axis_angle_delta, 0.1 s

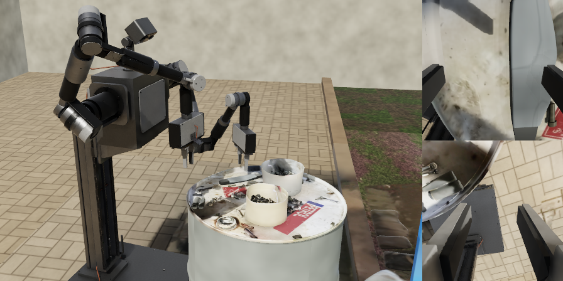R 357 -279 222, 2 1 -100, -18 -98 -1, 30. L 436 136 60, -1 -1 -100, 61 -79 0, 63. Camera 945 -1680 856, -32 88 -34, 94 34 0

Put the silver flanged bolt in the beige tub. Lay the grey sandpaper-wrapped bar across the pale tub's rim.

right position: 1.4 4.3 -4.3; rotation: -0.34 0.65 -0.68 1.5; gripper: 3.0
left position: -0.4 -3.5 -0.2; rotation: 0.14 -0.14 0.98 3.5; gripper: 6.2
